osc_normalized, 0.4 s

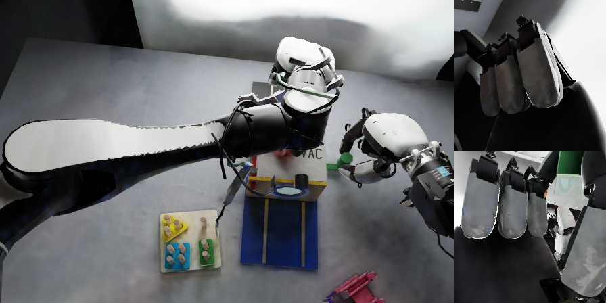R 491 -137 51, -12 86 -50, -99 -13 0, 21, tips 46 95 67, 50 47 71, 28 75 5, 41 72 -10, 52 72 -28. L 551 -34 117, 6 -49 -87, 99 13 0, 19, tips 36 -93 72, 37 -48 74, 22 -73 10, 36 -72 -4, 50 -71 -18. Camera 163 20 731, 40 9 -91, 21 -98 0

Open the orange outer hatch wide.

[0.000, 0.000, 0.000, 0.000, 0.000, 0.000, 0.99, 0.000, 0.000, 0.000, 0.000, 0.000, 0.000, 0.000, 0.000, 0.000, 0.000, 0.000, 0.000, 0.000, 0.000, 0.000, -0.011, 0.114, 0.072, 0.000, 0.000, 0.000, 0.76, 0.000, 0.000, 0.000, 0.000, 0.000, 0.000, 0.000, 0.000, 0.000, 0.000, 0.000, 0.000, 0.000, 0.000, 0.000]
